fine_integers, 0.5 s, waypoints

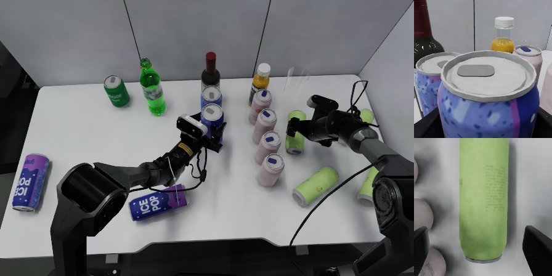R 409 -285 92, 38 11 -92, -24 -95 -22, 80. L 429 -12 147, 79 -58 -17, -59 -81 0, 66. Camera -3 11 870, 46 -1 -89, -2 -100 0
40930,-28472,9249,-28893,4108,-5531,7956,42907,-1151,14705,20327,-6649,17095,6596

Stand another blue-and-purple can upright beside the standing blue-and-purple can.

40928,-28451,9192,-28941,4130,-5522,8018,43162,-1376,11797,20305,-6793,17120,5029
